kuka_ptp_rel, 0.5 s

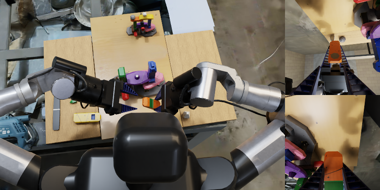R joints -79 -77 52 -132 -103 68 77, 284 -70 113, 7 37 -93, -100 4 -6, 34. L joints -96 88 -79 -128 142 38 -34, 277 11 178, -3 -76 -65, 100 -7 4, 49. Camera -9 -1 1063, 33 -2 -94, -2 -100 1

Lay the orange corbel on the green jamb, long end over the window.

R: PTP_REL {A1 -1.44, A2 1.78, A3 0.42, A4 -0.88, A5 0.34, A6 -0.07, A7 5.48}
R: GRIP(23.9)
L: PTP_REL {A1 0.02, A2 -0.27, A3 -0.04, A4 -0.07, A5 -0.01, A6 -0.12, A7 -0.09}
L: GRIP(50.4)
